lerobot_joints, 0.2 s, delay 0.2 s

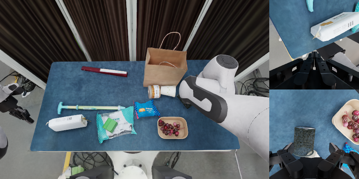R joints -9 -1 0 -143 0 141 87, 456 -330 147, -1 0 -100, -62 78 1, 85. L joints 5 17 35 -120 -10 99 14, 332 505 150, -42 -38 -82, -11 -88 46, 1. Camera 182 -27 874, 40 1 -91, 0 -100 -1
{"right_j1.pos": -9.3, "right_j2.pos": -1.2, "right_j3.pos": -0.3, "right_j4.pos": -143.1, "right_j5.pos": -0.1, "right_j6.pos": 141.3, "right_j7.pos": 86.7, "right_grip.pos": 100, "left_j1.pos": 4.9, "left_j2.pos": 17.4, "left_j3.pos": 35.2, "left_j4.pos": -119.9, "left_j5.pos": -9.8, "left_j6.pos": 99.3, "left_j7.pos": 13.8, "left_grip.pos": 1}

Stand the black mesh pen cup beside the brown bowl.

{"right_j1.pos": -9.9, "right_j2.pos": 2.0, "right_j3.pos": -1.0, "right_j4.pos": -139.1, "right_j5.pos": -0.1, "right_j6.pos": 140.7, "right_j7.pos": 90.8, "right_grip.pos": 100, "left_j1.pos": 4.9, "left_j2.pos": 17.4, "left_j3.pos": 35.2, "left_j4.pos": -119.9, "left_j5.pos": -9.8, "left_j6.pos": 99.3, "left_j7.pos": 13.8, "left_grip.pos": 0}
